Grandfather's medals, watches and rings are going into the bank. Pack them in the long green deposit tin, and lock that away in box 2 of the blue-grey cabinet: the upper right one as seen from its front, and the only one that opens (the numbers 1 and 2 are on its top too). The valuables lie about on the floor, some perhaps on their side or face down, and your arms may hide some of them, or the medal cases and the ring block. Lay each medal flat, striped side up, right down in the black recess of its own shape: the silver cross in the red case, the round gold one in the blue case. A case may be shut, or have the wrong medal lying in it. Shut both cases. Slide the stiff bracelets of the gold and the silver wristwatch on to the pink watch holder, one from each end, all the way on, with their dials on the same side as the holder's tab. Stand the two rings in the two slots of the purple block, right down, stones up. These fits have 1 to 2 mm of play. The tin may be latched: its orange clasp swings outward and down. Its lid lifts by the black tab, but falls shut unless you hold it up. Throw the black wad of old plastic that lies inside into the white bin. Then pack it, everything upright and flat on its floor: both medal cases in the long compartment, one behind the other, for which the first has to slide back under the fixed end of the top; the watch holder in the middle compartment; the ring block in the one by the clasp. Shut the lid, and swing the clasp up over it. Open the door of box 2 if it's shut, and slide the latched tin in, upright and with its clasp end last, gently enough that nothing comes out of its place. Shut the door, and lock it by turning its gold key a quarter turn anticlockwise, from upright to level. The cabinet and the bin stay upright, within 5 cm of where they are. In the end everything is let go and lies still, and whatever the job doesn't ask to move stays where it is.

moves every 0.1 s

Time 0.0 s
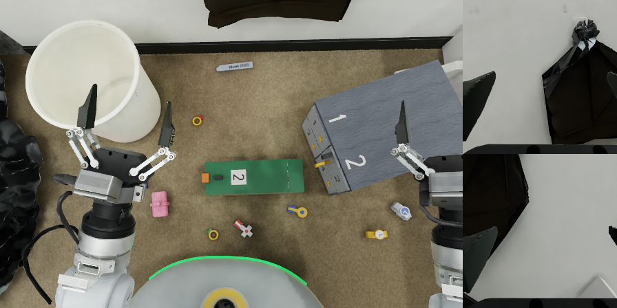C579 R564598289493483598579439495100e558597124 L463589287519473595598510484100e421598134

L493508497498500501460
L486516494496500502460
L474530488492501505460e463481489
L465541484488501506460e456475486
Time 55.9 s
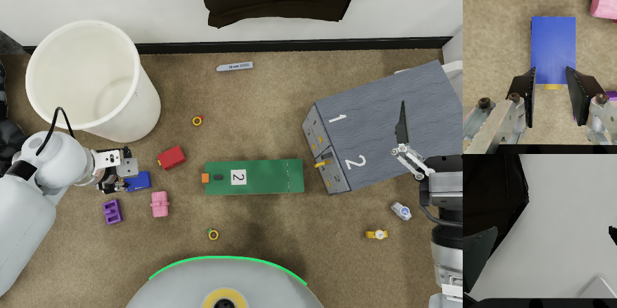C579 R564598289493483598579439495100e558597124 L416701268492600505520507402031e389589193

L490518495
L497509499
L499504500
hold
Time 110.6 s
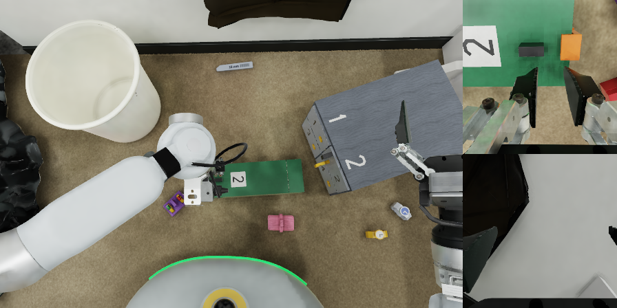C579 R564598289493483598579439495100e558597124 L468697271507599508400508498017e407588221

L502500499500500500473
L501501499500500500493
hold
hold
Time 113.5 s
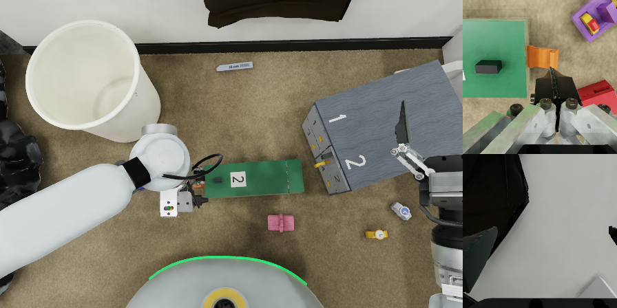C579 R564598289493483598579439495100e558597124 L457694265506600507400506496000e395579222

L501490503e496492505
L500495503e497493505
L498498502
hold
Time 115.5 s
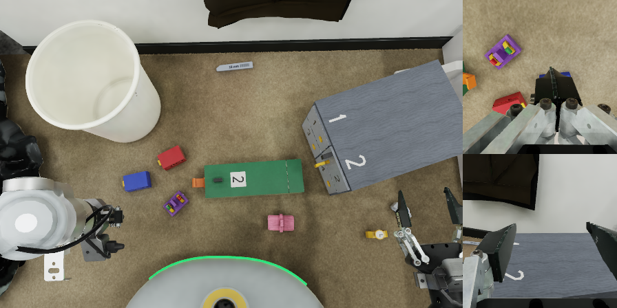C579 R570638257493512599599492508069e580576107 L419673243507599509400508494000e363550198

R508553466472502508500 L478486482
R509553468472503505500 L484491487
R509553471473503502500 L493496493
R511553474474503499500 L498500497
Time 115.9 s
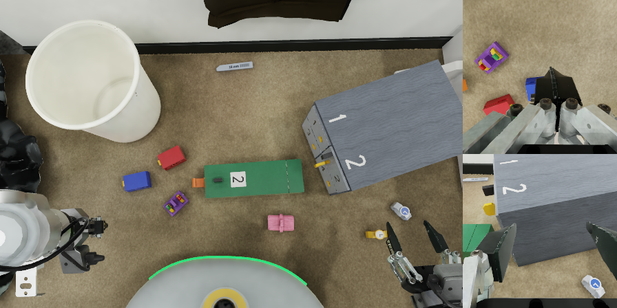C579 R573663241496551586600503504069e586568105 L413670239507599509400507494000e360544193

R512554477476502498500 L501501498
R511554479478501498500
R511555482479501497500e501518515
R510554484481500497500e499522518
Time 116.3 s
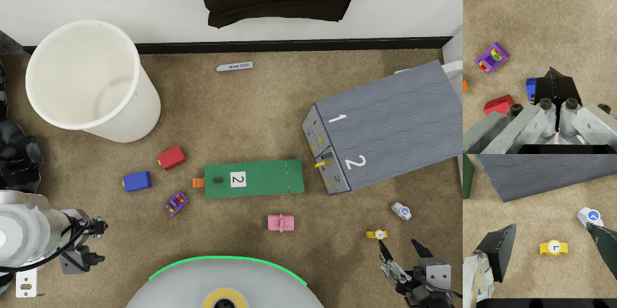C579 R577683231498574567600501501069e588571108 L413670239507599509400507494000e360544193

R508545490485500498500
R506539493487500498500
R504528498491500499500 Le501498505
R503520501494500499500 Le500497506
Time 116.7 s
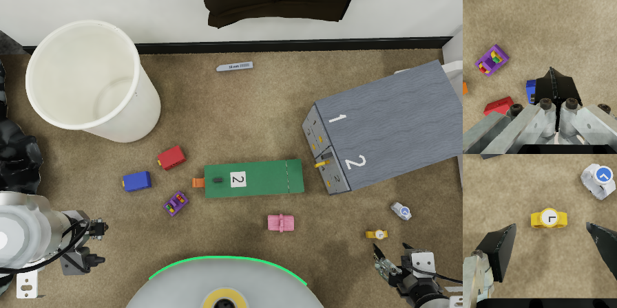C579 R580700227500586551600500501069e588579116 L413670239507599508400507495000e360543194

R501510501496500499500 L500499502
R500503501
hold
hold
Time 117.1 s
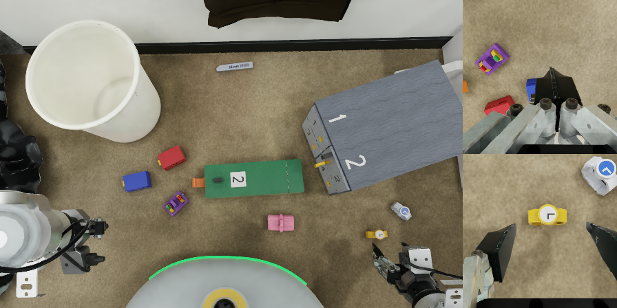C579 R580701227500588548600499501069e588581117 L413670239507599509400507495000e360543194

hold
hold
hold
hold
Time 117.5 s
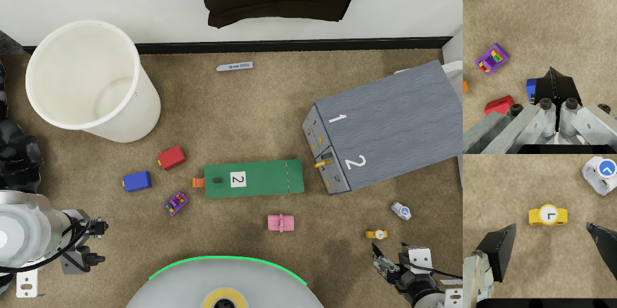C579 R580701227500588548600499501069e588581118 L413670239507599509400507495000e360543194

R499509504501499500500
R499518507501498500500
R499528509500497500500
R499532511
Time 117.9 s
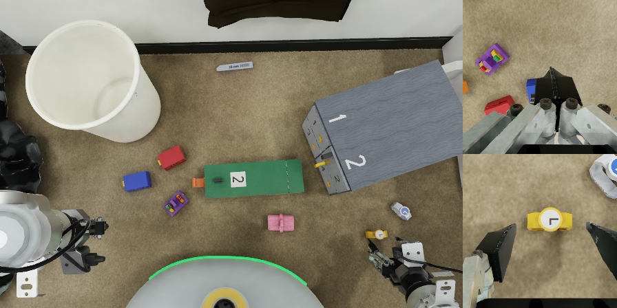C579 R580709230499587549600499504069e588585122 L413670239507599509400507495000e360543194

R499527508
R498520505
R499510502
R499503500
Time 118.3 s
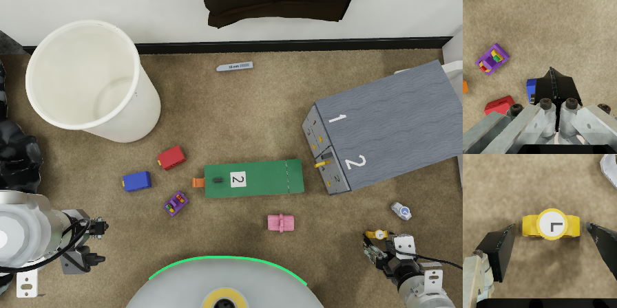C579 R580715232499587549600499504069e587589127 L413670239507599509400507495000e360543194

hold
hold
R499501500500499500467
R499501500500499500467
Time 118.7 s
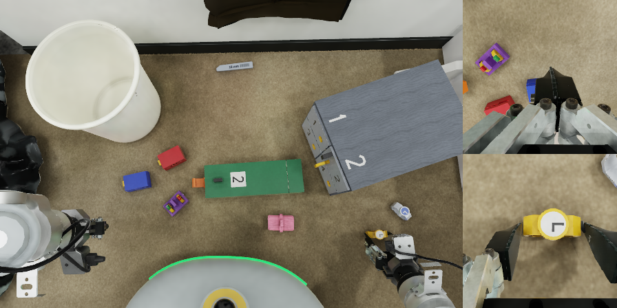C579 R579716232499587549600499504059e587589127 L413670239507599509400507495000e360543194

R499500500500500500478
R500500500500500500490
R500500500500500500490
R500500500500500500490
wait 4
R500491500
R500482500
